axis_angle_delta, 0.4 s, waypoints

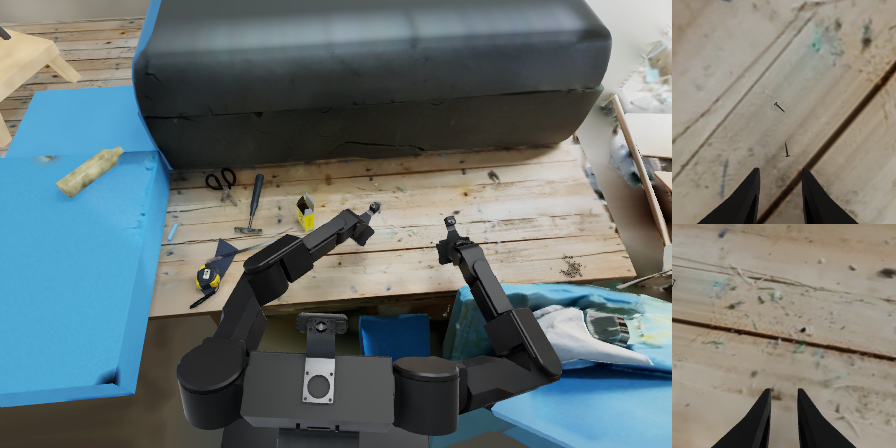R 517 -343 133, 62 20 -76, 31 -95 0, 17. L 585 -92 66, 28 -27 -92, -67 -74 1, 27. Camera -168 -41 1265, 55 3 -83, 5 -100 0

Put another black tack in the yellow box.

right position: -0.1 0.2 -0.1; rotation: 0.34 -0.29 0.90 0.1; gripper: 1.8
left position: -0.1 -0.4 -5.7; rotation: 0.71 -0.23 0.67 0.3; gripper: 2.8
